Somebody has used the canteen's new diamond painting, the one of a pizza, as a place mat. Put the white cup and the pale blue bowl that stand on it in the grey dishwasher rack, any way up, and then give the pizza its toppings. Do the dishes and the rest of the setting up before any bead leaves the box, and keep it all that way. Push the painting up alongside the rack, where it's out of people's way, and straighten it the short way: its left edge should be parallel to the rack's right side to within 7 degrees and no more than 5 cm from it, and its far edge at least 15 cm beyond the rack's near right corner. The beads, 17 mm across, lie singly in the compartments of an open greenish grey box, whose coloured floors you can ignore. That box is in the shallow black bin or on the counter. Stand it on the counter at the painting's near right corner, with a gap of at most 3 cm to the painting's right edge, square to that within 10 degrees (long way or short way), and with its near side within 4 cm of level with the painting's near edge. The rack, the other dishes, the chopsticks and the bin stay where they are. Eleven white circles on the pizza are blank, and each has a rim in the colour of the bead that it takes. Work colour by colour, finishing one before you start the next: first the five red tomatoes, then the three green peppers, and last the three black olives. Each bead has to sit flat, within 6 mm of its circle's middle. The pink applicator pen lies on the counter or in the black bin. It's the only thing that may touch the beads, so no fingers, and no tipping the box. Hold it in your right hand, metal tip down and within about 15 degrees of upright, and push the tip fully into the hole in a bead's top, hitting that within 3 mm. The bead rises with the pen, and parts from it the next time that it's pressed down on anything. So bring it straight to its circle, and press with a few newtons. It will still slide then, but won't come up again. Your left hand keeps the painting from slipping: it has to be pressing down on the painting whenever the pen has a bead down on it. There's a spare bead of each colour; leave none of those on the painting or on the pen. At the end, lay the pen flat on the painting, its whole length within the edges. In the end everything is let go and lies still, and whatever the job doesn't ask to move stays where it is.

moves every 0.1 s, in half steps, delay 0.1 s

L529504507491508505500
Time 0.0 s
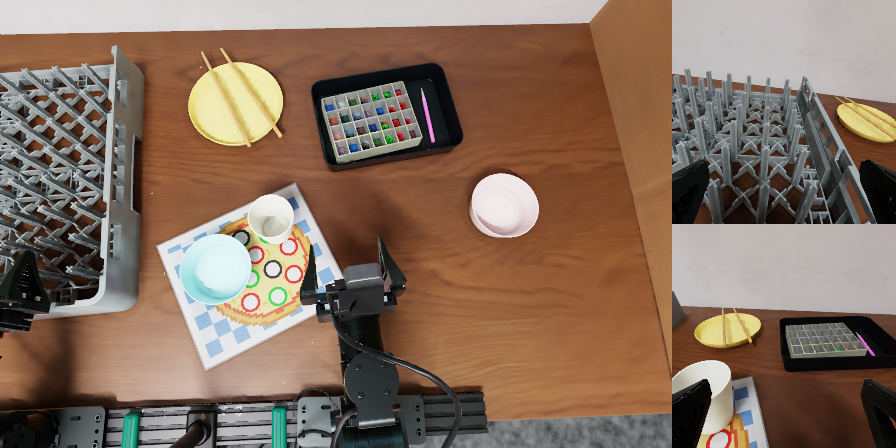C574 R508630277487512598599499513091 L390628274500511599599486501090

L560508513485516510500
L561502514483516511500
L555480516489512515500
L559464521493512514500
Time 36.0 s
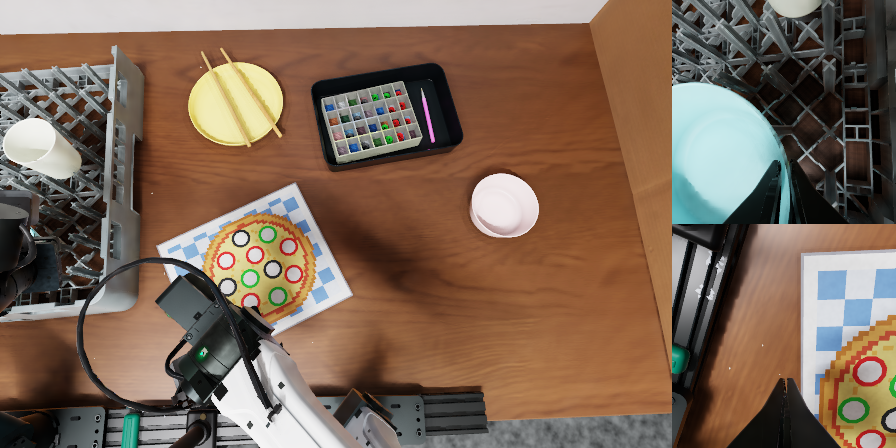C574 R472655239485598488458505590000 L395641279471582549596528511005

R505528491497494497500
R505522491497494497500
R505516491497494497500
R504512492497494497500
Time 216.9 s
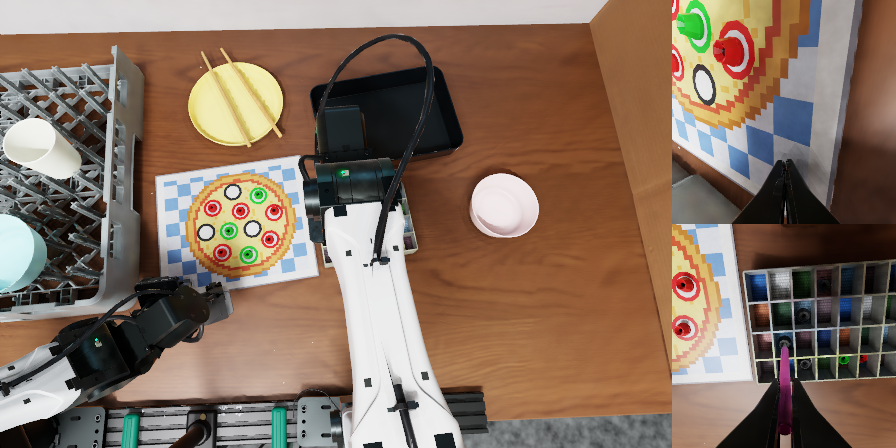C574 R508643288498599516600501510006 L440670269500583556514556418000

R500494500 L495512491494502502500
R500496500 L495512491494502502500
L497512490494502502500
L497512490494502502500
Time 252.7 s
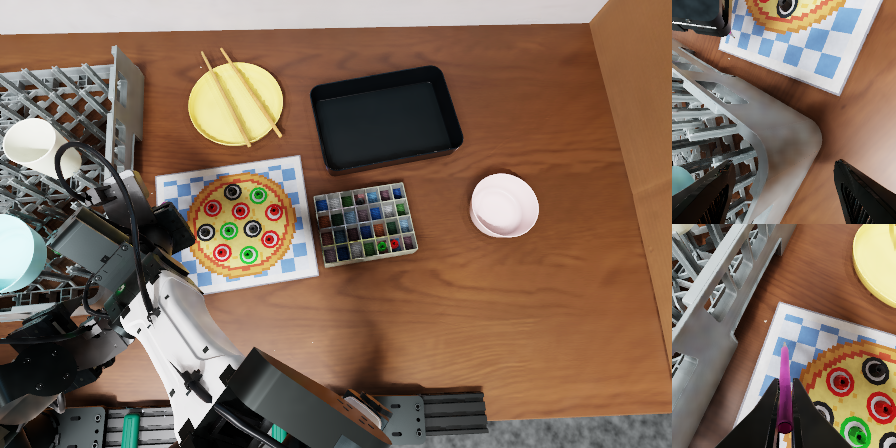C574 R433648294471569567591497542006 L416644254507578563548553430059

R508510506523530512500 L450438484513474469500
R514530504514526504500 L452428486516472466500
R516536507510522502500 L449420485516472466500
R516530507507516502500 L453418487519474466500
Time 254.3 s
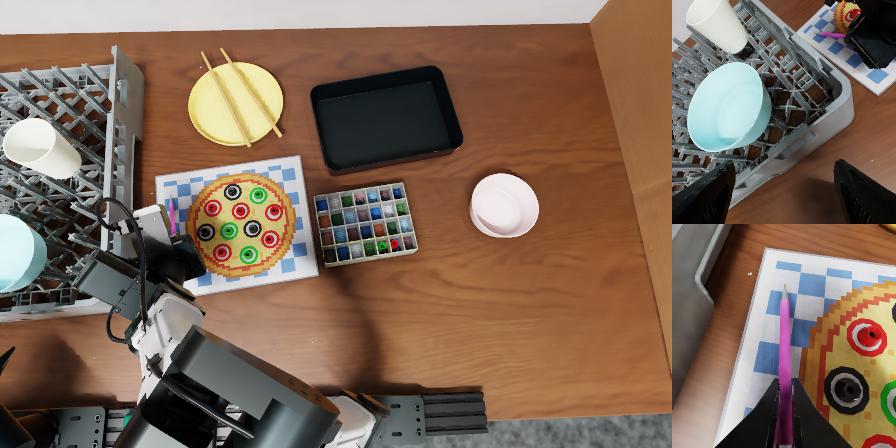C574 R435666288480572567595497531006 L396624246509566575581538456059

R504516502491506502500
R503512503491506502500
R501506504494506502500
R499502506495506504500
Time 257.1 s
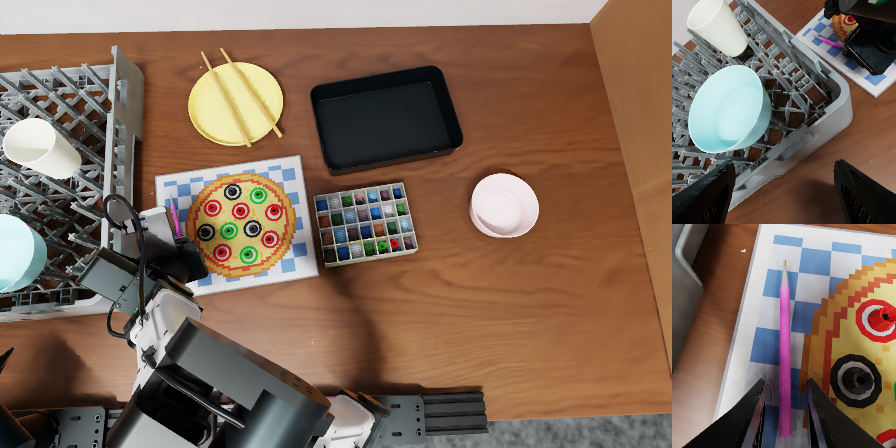C574 R435670287482576563595499530023 L397624246510565575581538456059

hold
R494476505503500503500
R485454510504500505500
R485430510505500506506
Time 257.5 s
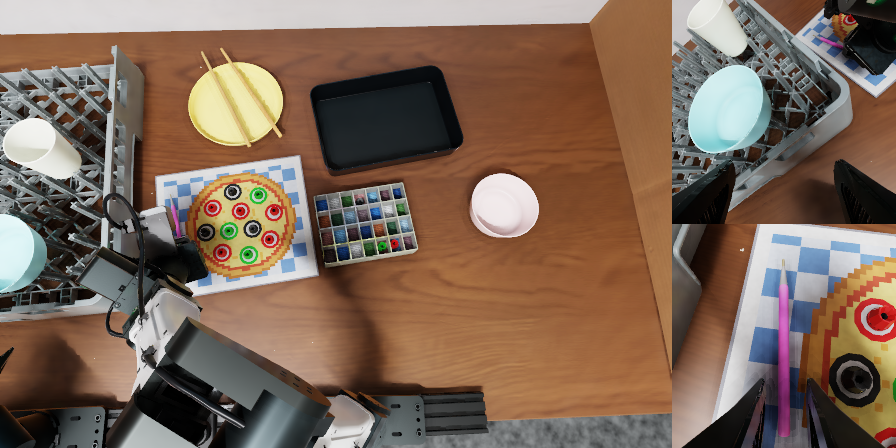C574 R436669287483576562596498529024 L397624246510565575581538456059

R486408509506500508506
R491390508508500509513
R489382506508500509511
R491412505506500511505
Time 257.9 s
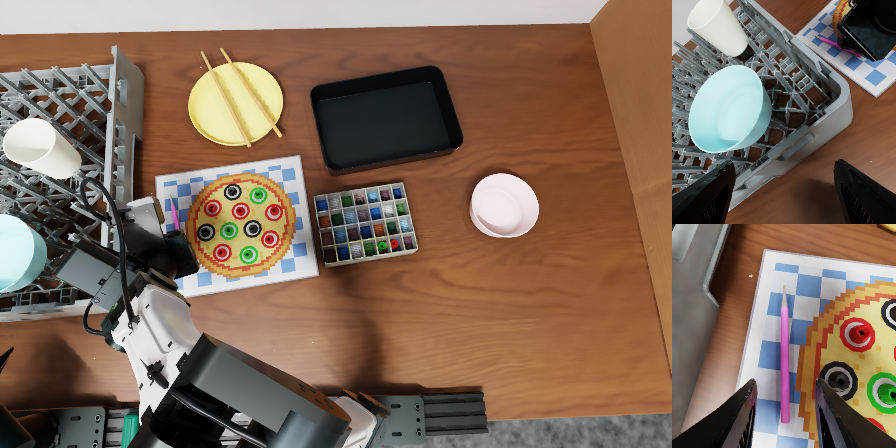C574 R435659288484577562596497529037 L397624246510565575581538456059

R510420502501498507520
R531424497493496501520
R534418497490494503510
R533414502485488504500
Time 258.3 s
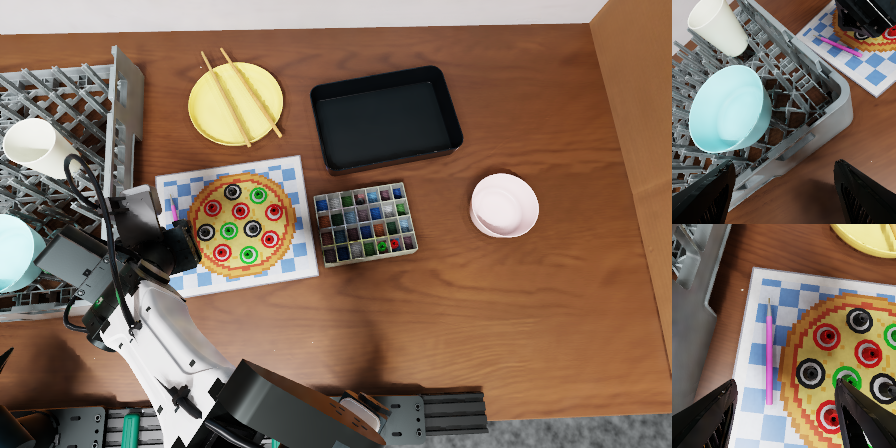C574 R441648288487579559596496527059 L397624246510565575581538456059

R541424500477484501500
R541440500476482499500
R540440498474478500500
R537442495472476500500
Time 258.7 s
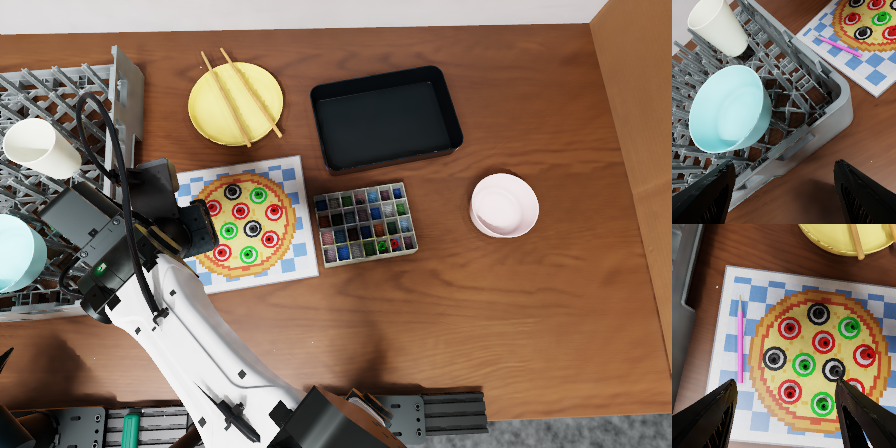C574 R451639289491588547596495528059 L397624246510565575581538456059

R535442495474476500500
R512454495485478507500
R505464493487480506500
R509470490485480504500
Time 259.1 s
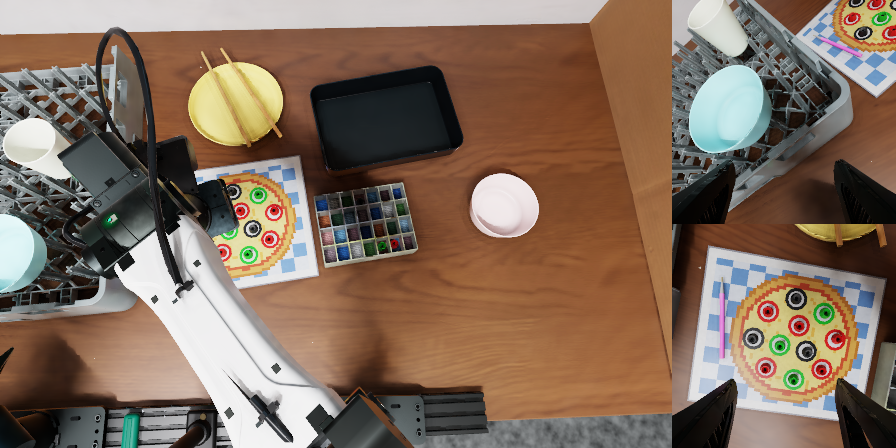C574 R458633290492593536594496533059 L397624246510565575581538456059

R512468495487484503500
R507476496488484502500
R503484495490484503500
R501492494490486503500
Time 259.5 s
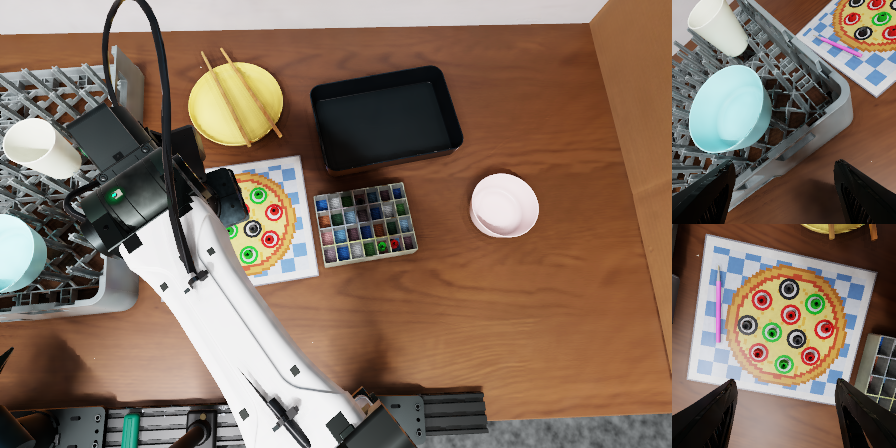C574 R462628290491595530593497536059 L397624246510565575581538456059

R502498493488486502500
R501496494490488501500
R502494496490488501500
R497496497491488502500
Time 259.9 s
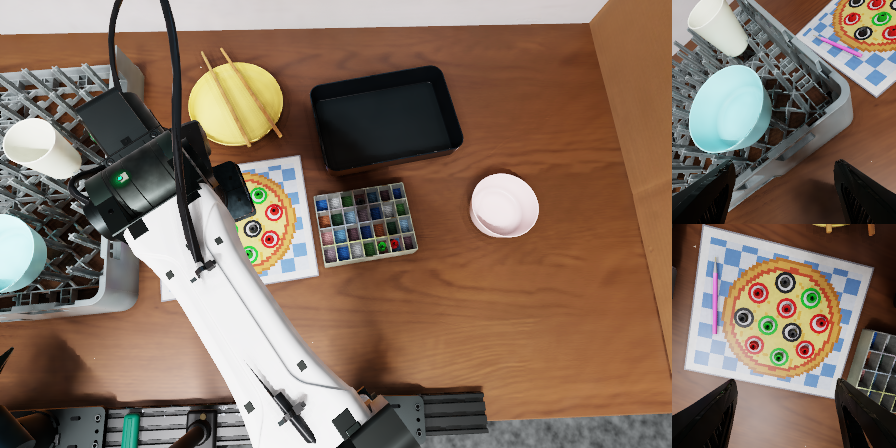C574 R465626290492596526593498538059 L397624246510565575581538456059

R495500497494490502500
R491504495495490504500
R489504493495490504500
R489504493495492504500
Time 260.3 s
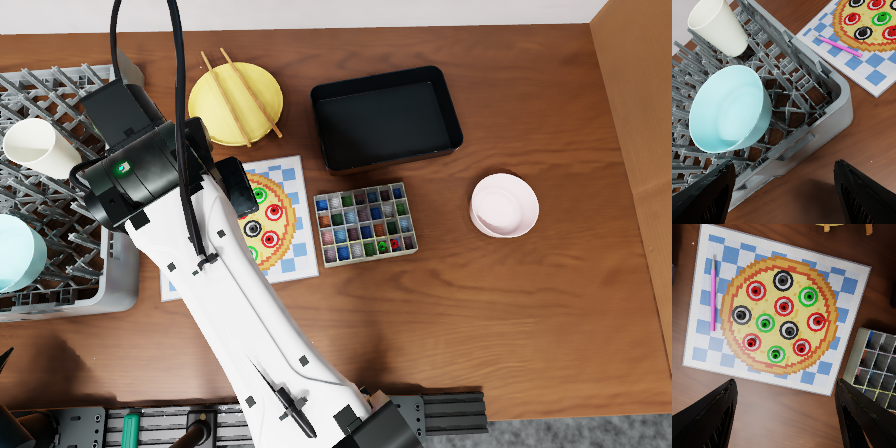C574 R465626290492597524592498539059 L397624246510565575581538456059

R489504493495492504500
R492504494497494503500
R495502497
R497502497
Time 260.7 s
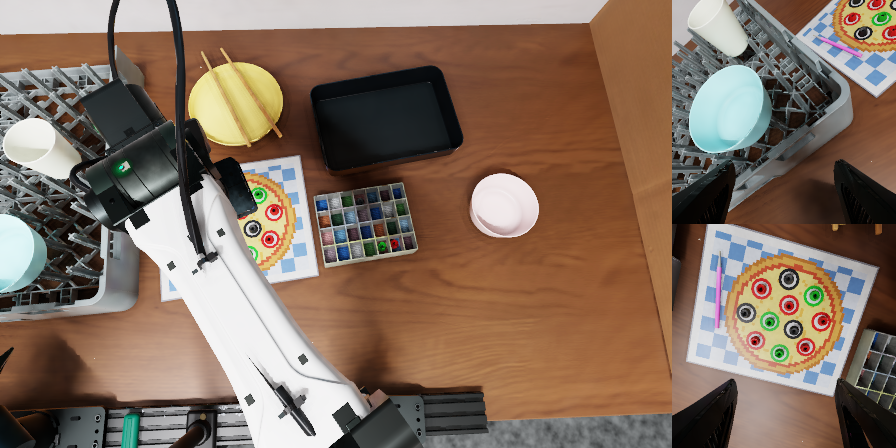C574 R464626290490597523591500541059 L397624246510565575581538456059

hold
hold
hold
hold
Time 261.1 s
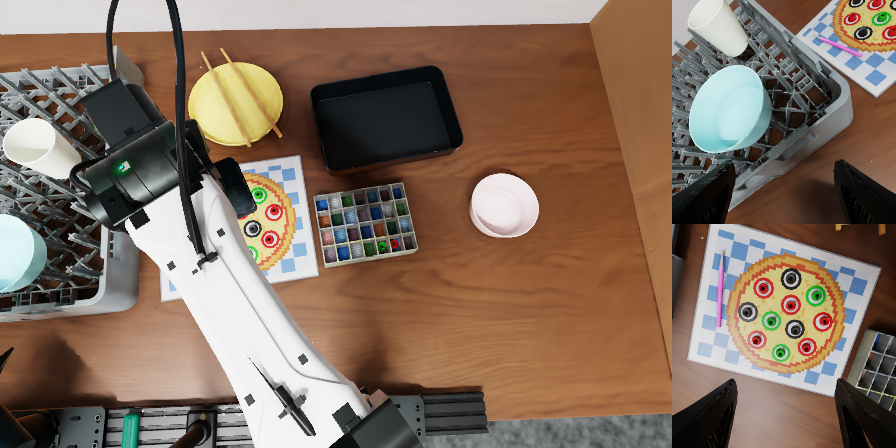C574 R464626290490597522591500542059 L397624246510565575581538456059

hold
hold
hold
hold
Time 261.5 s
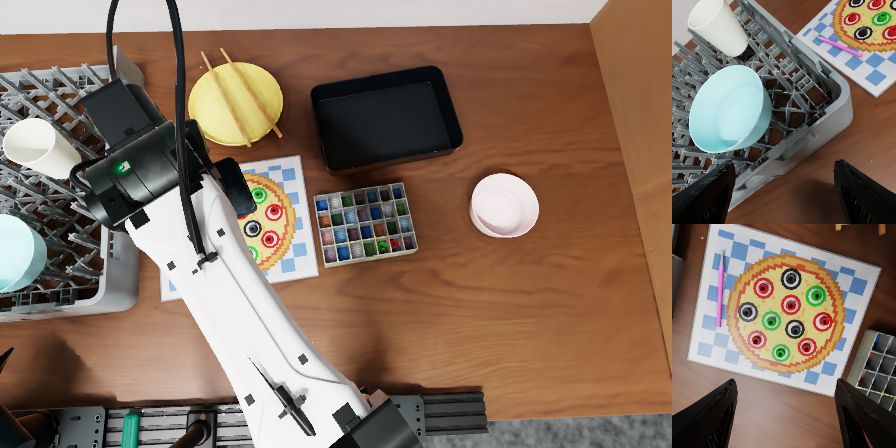C574 R464626290490597522591500542059 L397624246510565575581538456059

hold
hold
hold
hold
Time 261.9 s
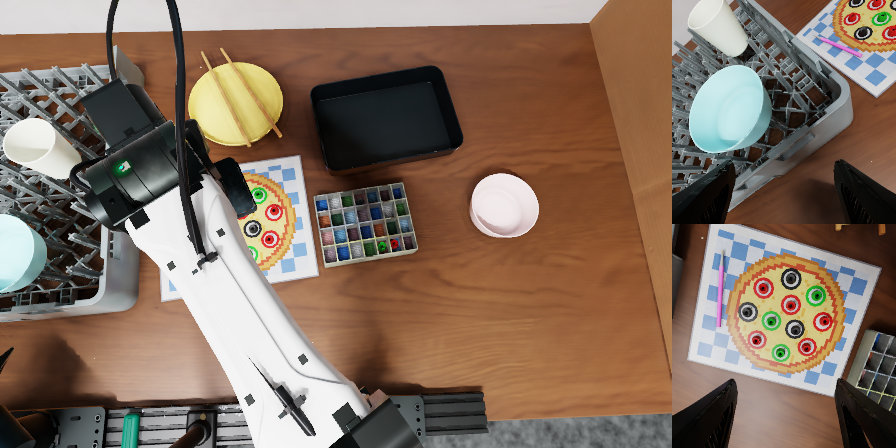C574 R464626290490597522591500542059 L397624246510565575581538456059

hold
hold
hold
hold
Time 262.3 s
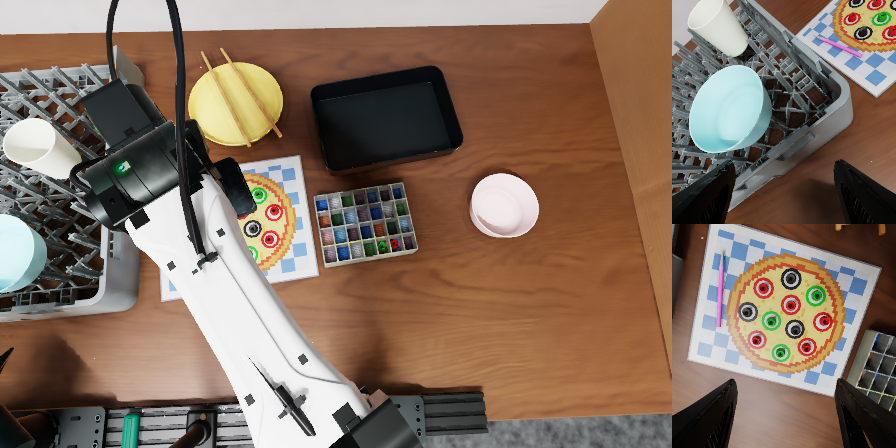C574 R464626290490597522591500542059 L397624246510565575581538456059

done
